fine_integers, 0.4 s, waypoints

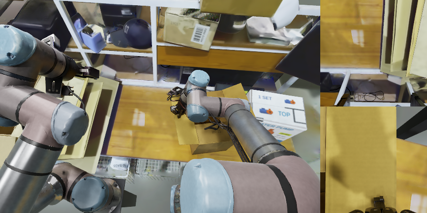R 407 -74 249, -4 16 -99, -20 97 16, 0. L 370 303 584, 48 -2 -88, 0 100 -2, 87. Camera -17 3 1090, 49 3 -87, 8 -100 1
40650,-7355,24932,3196,-30953,-2538,40,36958,30302,58405,9,26385,-222,8733

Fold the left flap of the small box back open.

40229,-6391,21841,3219,-31084,-1298,0,36959,30303,58408,9,26385,-221,8734
